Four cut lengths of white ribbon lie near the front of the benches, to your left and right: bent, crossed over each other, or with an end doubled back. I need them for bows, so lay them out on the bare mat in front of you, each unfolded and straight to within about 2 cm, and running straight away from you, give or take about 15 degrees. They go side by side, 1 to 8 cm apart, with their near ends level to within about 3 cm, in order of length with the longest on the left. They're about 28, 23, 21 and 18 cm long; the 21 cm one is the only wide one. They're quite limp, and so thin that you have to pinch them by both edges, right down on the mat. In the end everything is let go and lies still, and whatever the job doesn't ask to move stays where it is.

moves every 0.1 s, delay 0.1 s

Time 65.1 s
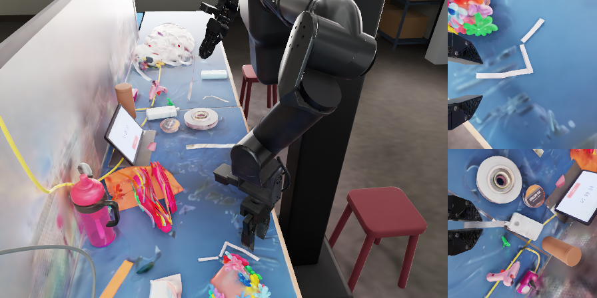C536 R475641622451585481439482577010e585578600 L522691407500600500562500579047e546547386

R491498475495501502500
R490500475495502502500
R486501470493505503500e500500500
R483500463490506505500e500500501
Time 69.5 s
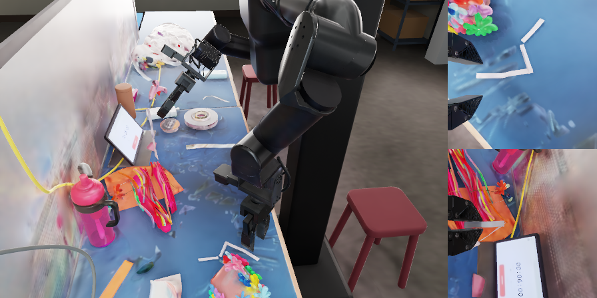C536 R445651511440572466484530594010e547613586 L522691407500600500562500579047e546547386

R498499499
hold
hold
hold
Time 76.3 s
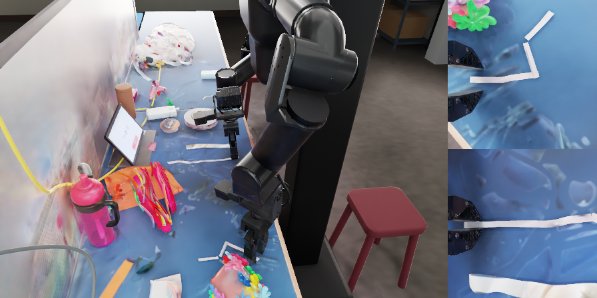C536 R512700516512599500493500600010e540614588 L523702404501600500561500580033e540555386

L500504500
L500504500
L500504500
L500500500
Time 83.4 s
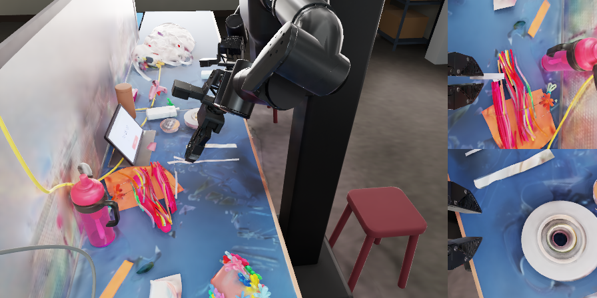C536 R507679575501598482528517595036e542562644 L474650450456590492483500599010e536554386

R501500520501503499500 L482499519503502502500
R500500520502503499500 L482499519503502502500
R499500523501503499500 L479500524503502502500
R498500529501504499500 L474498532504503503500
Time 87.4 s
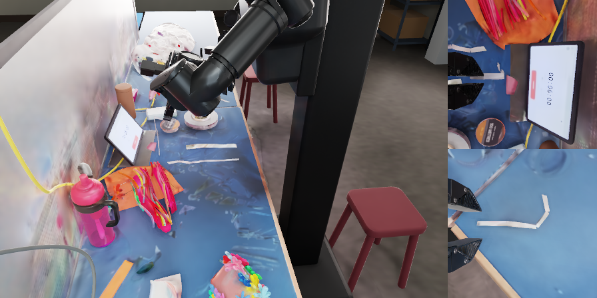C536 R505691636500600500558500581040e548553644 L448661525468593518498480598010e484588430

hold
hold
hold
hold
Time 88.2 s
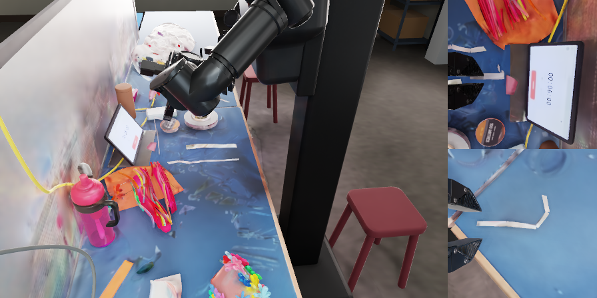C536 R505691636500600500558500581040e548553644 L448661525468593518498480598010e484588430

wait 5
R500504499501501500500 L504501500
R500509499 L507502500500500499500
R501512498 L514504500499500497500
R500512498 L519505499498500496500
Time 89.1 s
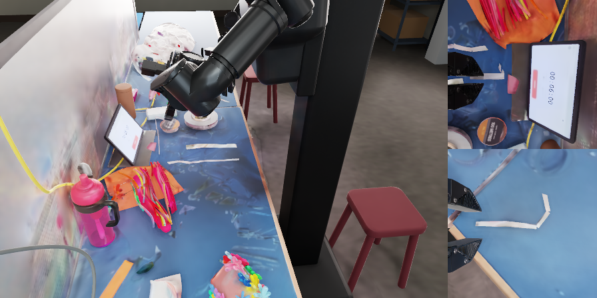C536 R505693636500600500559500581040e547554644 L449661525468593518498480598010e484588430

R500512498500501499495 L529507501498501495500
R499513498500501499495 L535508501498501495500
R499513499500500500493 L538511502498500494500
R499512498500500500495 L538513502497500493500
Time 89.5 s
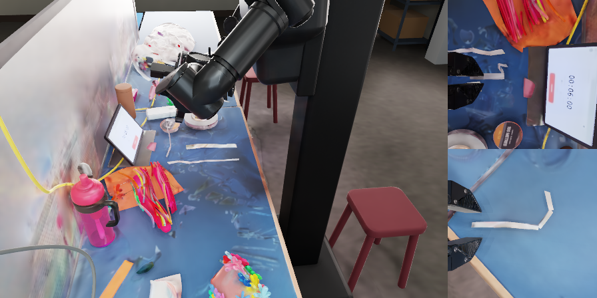C536 R505699635501600501560499580036e544558644 L460664525474595515497483599010e486590431

R500508499 L530510502498501495500e499503507
R499504499 L529512503498501495500e499503507
R499503501 L529515501497501495500
R500503501 L530516502497500495500
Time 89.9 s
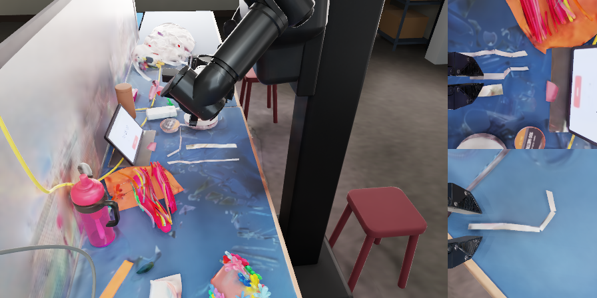C536 R505701635501600500560499580033e543561644 L473669526482598512496487599010e487593433

R500502501 L530519501497500494500
R500502500 L531521502498500494500
L529521500498500495500
R500501500500500500484 L530522501497500495500e502506511
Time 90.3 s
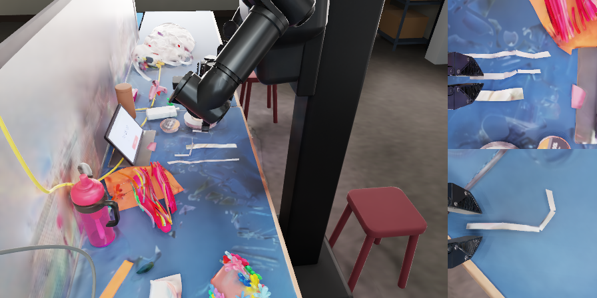C536 R505702635501600501560499580033e543561644 L483675526488599509495490599010e490597436

R500501500500500500484 L531523501497500494500e501506513
R501501500500501500487 L527521502497501495500
R501501500500501500495 L526522501498500495500
R501502500 L529524502498500495500
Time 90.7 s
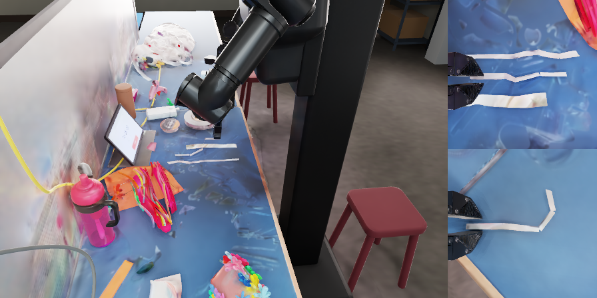C536 R505702635501600501560499580018e543562643 L495684527496600506495494600010e492600441

L528524500497500495500
R501502500500500500483 L523521501498500496500
R500500500 L500500500500500500500
R500500500500500500506 L500500500500500500500
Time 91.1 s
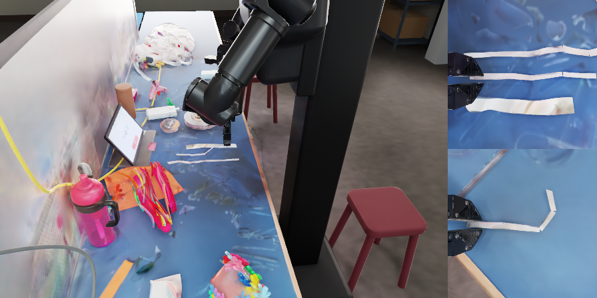C536 R505702635501600501560499580010e543561643 L504691528501600503495497600009e495604444

R499499500500500500509 L499502500
R499499500500500500507 L503504498
hold
R499500499499500501517 L508509500499500499500
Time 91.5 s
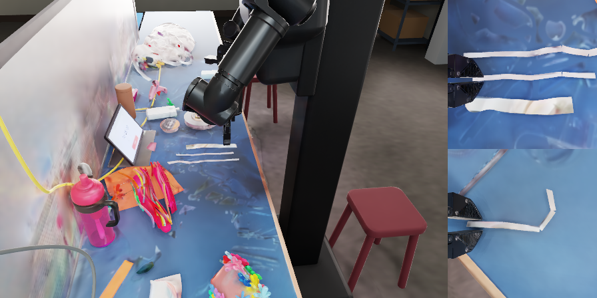C536 R505702635501600501560499580016e543561644 L503691528501600504494496600006e495604444

R499500499499500501517 L513515500498500498500
R500501501500500501513 L515516500498500497500
R500501501500500501489 L512513500
R501501500500500500485 L509510500
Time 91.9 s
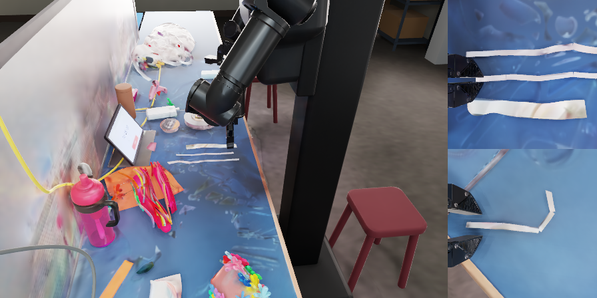C536 R505702635500600500560500580030e543561643 L507696528503600502494498600006e497605446

R501500499500500500488 L508509499499500498500
R500500499499500500495 L506508500
L504507500
L505506500
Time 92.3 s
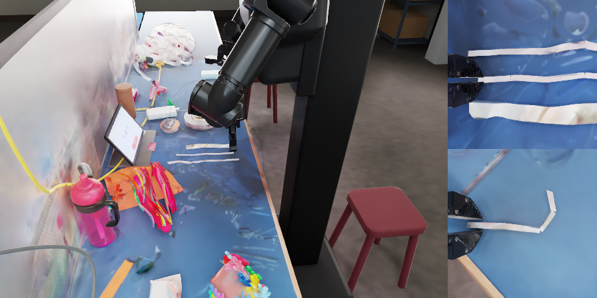C536 R505702635500600500560500580017e543561643 L510699528505600501494499600006e498607447

L506506499499500499500
L504505499
R499501500 L502503500
hold
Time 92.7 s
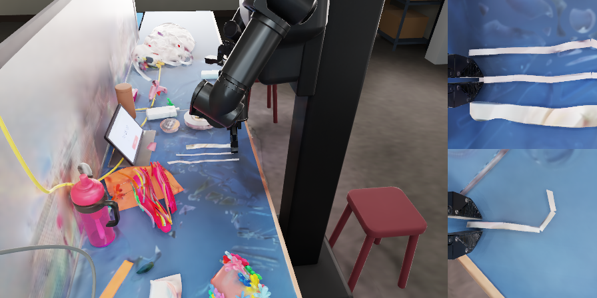C536 R505702635500600500560500580017e543561643 L511701528506600501494500600006e499607448

R501501500500500500484
R502501500500500500483
R501501500500500500490
R501501500500500500492
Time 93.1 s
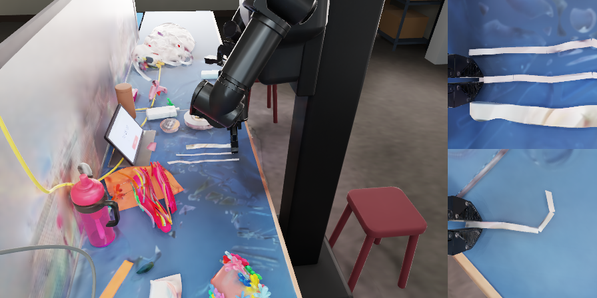C536 R505702635500600500560500580009e543561643 L511701528506600501494500600006e499607448

R501501500500500500492
R501501500500500500492
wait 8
R501501500499500500514
R502500500498500499507
hold
R500500498
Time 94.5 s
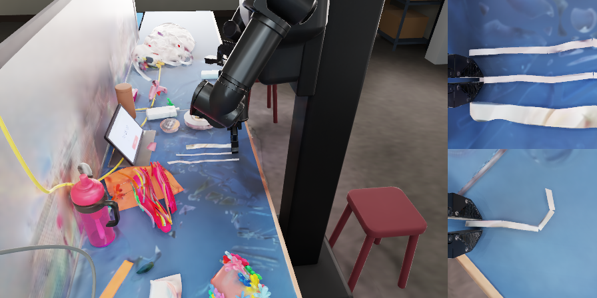C536 R505702635501600498559501580015e543561644 L511701528506600500494500600006e499607448

hold
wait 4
R500500499499500501500
R500500499499500501486
R500500499499501500486
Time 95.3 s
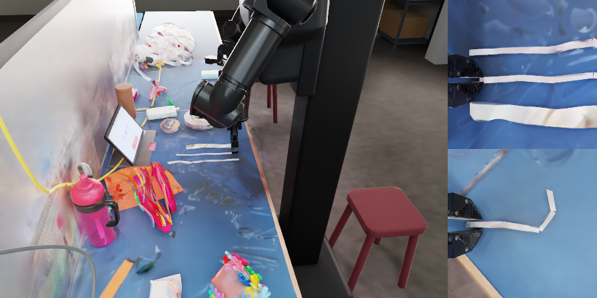C536 R505702635500600498559501581015e543561644 L511701528506600500494500600006e499607448

R500501499500501500491
R500500499499501500492
R500498500499501500492
R500498501500500500492
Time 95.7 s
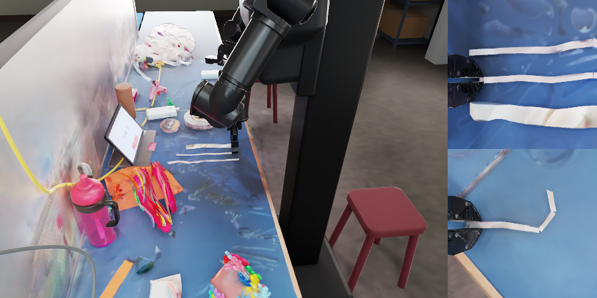C536 R505702635500600497560502580009e543561644 L511701528506600500494500600006e499607448

hold
hold
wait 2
R500501500500500500514
R500502500500500500505
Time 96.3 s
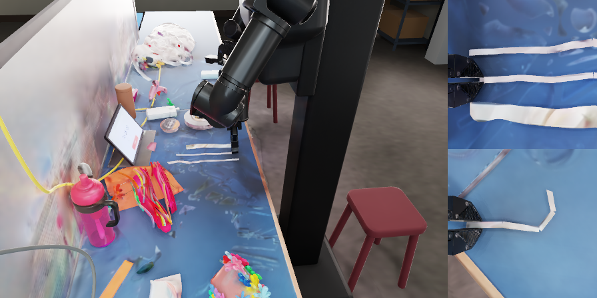C536 R505702635500600497560502580010e543561644 L511701528506600500494500600006e499607448

R500502500
hold
hold
hold
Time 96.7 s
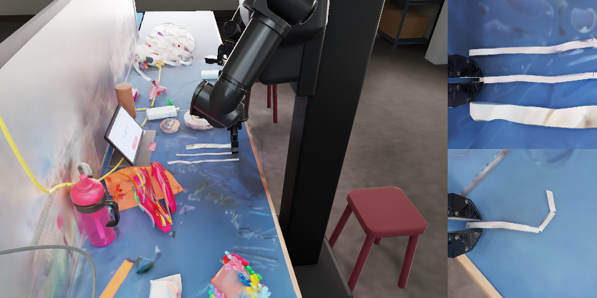C536 R505702635500600497560502580014e543561644 L511701528506600500494500600006e499607448

hold
hold
hold
R500501500
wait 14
R500500500
hold
hold
hold
hold
hold
hold
hold
hold
R500499500
hold
hold
hold
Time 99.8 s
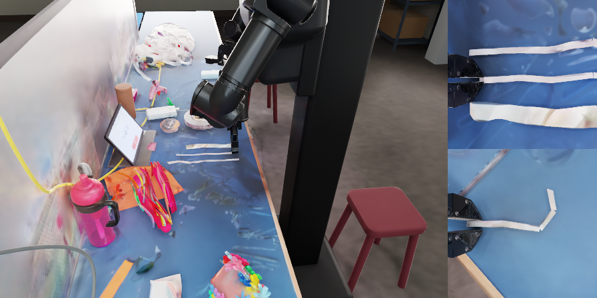C536 R505702635500600498560502580014e543561644 L511701528506600500494500600006e499607448

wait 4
R500501500
hold
R501501500501500500487
R501501501501500500487
R501501499500500499492
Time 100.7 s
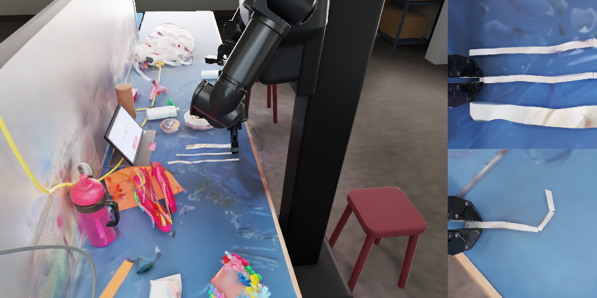C536 R505702635500600498560502580009e543561644 L511701528506600500494500600006e499607448

R501501499500500499492
R501501499500500500492
hold
hold
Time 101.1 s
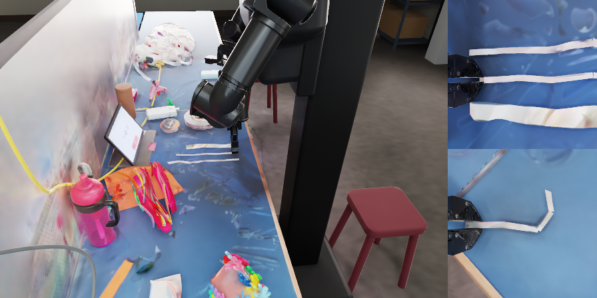C536 R505702635500600498560501580009e543561644 L511701528506600500494500600006e499607448

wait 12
R501496500500498500506 L500499500500500500516
R502491500500497500500 L500499500500500500516
R501481503501493500500 L499497500500500500519
R502474504502490500500 L499495500500500500511
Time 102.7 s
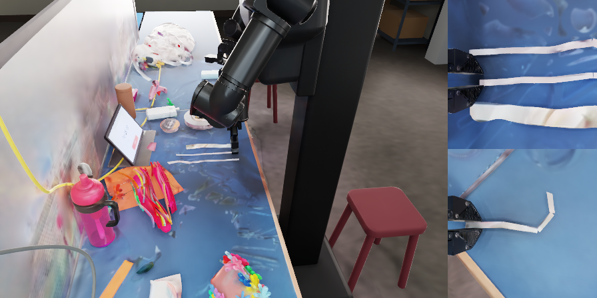C536 R505700635500600498557502582009e544558644 L511701528506600500494500600019e499607448

R502468506504489502500 L498491499500500500506
R502465506506490503500 L497489497
R503477504504495501500 L497493497
R499478504506496503500 L497490494
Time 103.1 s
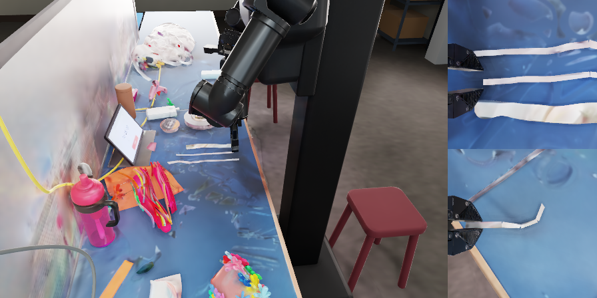C536 R505688637497600503545498589009e549549644 L511698528506600501494500600027e498607447

R495471506511495506500 L497485490
R493467501513497509500 L495480484500500502500
R492468497513498510500e535490483 L494479479
R491470490513498511500e532495482 L497481476500500502500
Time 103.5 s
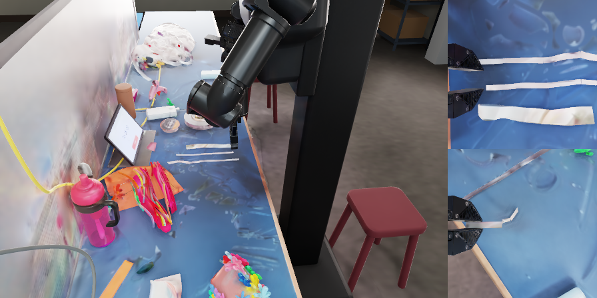C536 R503677639488597519540488591009e558544640 L510691524505600501495500600027e497605442

R487472485512498512500 L496483475
R488476476510497512500 L498486473e490484478
R487479472508496511500 L496487472499499502500e489482479
R493488478504498507500 L495492481
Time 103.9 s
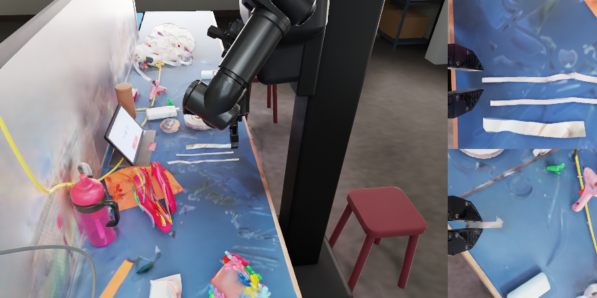C536 R497666633470589535538478590009e568543635 L510685515503600501494499600027e496600433

R490492477502497507500 L498493480
R486491473503495508500 L498492475
R488492474501496507500 L498494476
R488496473499496506500e507514493 L497495475500500501500e496483481
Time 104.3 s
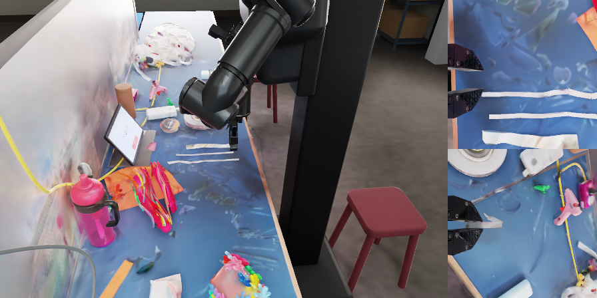C536 R493662624459583537535477591009e571546632 L509682507502600500494500600027e495595426

R485498470499495507500e506517493 L498494472e497481478
R484498469498495507500 L496494471
R484499469497495506500 L496497471
R482500467496494505500 L497499470499500501500
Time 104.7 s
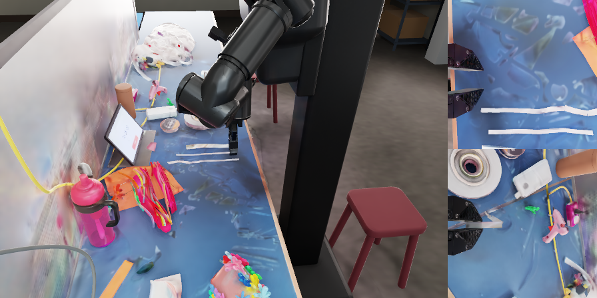C536 R487661613449580532530481594009e572552631 L509680497501600501495499600027e495589417

R481500466496494505500 L498499468
R481500466496494505500e498520496 L498499469
R482500466496493504500e498520496 L498499468
R482499467496494504500 L497499469
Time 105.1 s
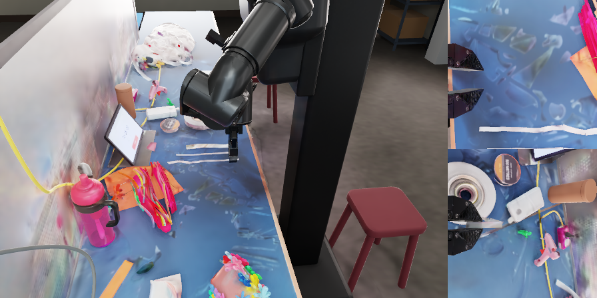C536 R481661599442578523522488597009e571559630 L508680486501600501495499600027e499582408

R482498467495494502500 L497499469
R482499465494494501500 L497500468
R480497466495493501500 L497500468
R481498466495493500500 L497499469
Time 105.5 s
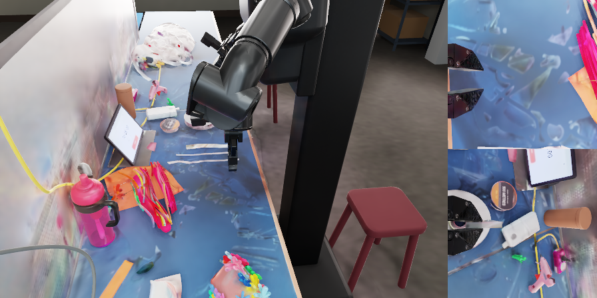C536 R474662586439578512514495599009e567567630 L508680474501600501495500600027e505574399

R480498466495493499500 L497499469
R481498469495494499500 L497499470
R480500469495494500500e487526493 L496499469
R481504468496494499500e486530490 L496499468e530482485
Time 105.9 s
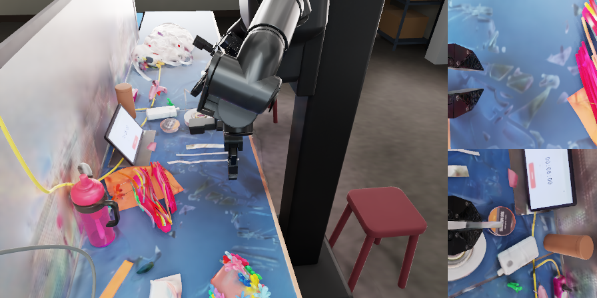C536 R468662573441580501504502600009e561575630 L508679464501600501496499600027e513566393

R483505473496496499500 L496500472e527486488
R482508474497496499500 L496500472
R484513474498496498500 L498500473
R486510478498496498500 L496500474
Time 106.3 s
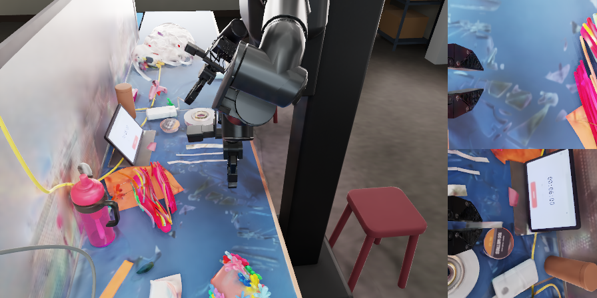C536 R463666561444582492497507600009e555586626 L507679453501600501496499600027e522561389

R488509483498497499500 L497500479
R489509486499498499500 L498500483
R492509487500498498500 L498500485
R492506490 L498500487
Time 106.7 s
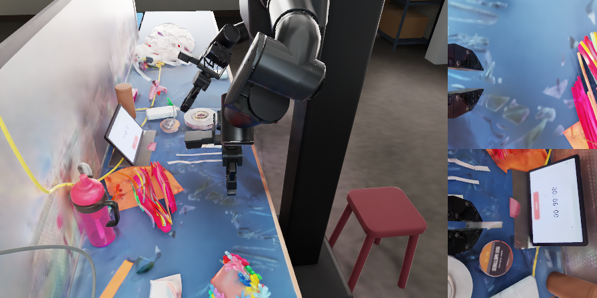C536 R460670554447584488493510599009e550593622 L506679446501600500495500600027e528557387

R494505493499499500500 L498500490
R496504494 L498500491
R496504495 L498500492
R496504495500499499500 L498500491
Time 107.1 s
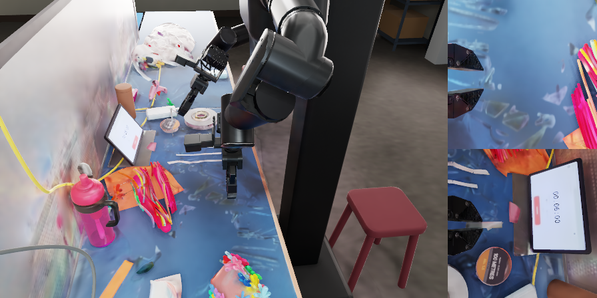C536 R458672551448584487492511599009e547596620 L506680443501600500495500600027e531556386

R497504495 L498499492
R495503496 L498499491
R497503496 L498500493
R498501499 L498500496
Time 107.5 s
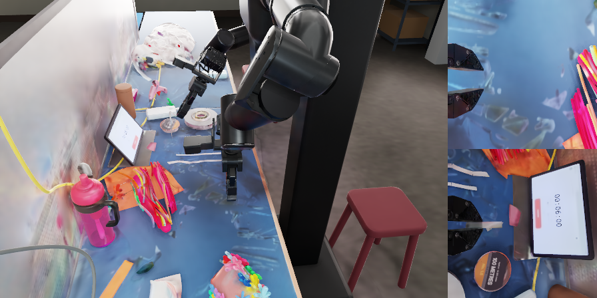C536 R457674549449585486491511599009e546598619 L506679440501600500495500600027e533555386

L499500498
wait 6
R503501500500499499500
R507502500500499498500
R514503502501500496500
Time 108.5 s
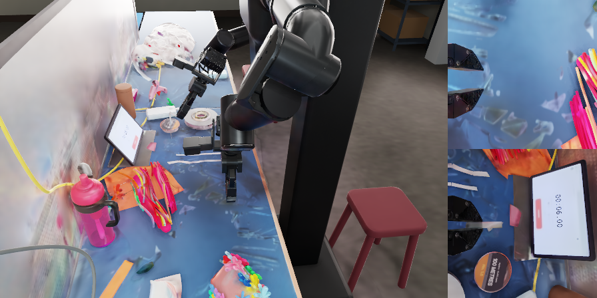C536 R457674549449585486490511599009e546598618 L506679439501600500495500600027e534554386

R520505504502500494500
R528507504502500492500
R533508504503500490500
R524506503502500493500
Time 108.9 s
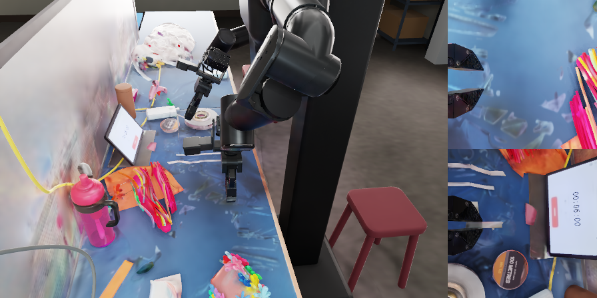C536 R465676550456589488491510599009e547598619 L506679439501600500495500600027e534554386

R522507502501500493500
R530510503502500490500
R529511503503500490500
R528514503503500491500e508504491
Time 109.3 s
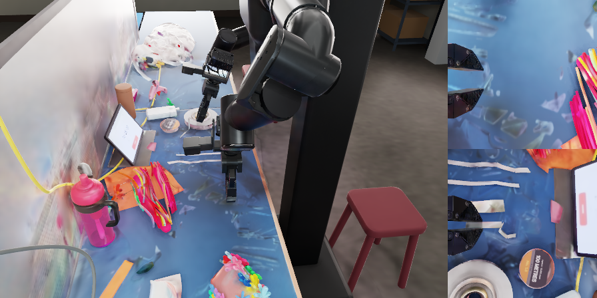C536 R477680551470595491492507599009e549597618 L506679439501600500495500600027e534554386

R531517502502500490500e509504490
R532517502502501489500
R530518503503500490500
R531519502503500490500
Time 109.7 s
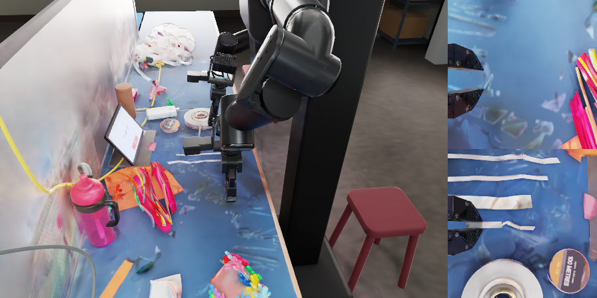C536 R489686552483598495493504600009e552599615 L506679439501600500495500600027e534554386

R530519501502500490500
R525518501502500491500
R519516501502500493500
R515513500501500494500
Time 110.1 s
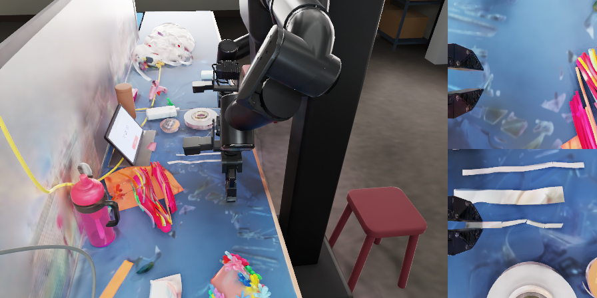C536 R500694553496600498493501600009e552600612 L506679439501600500495500600027e534554386

R513511500501500495500
R510508500501500497500
R508507500500500497500
R507506500
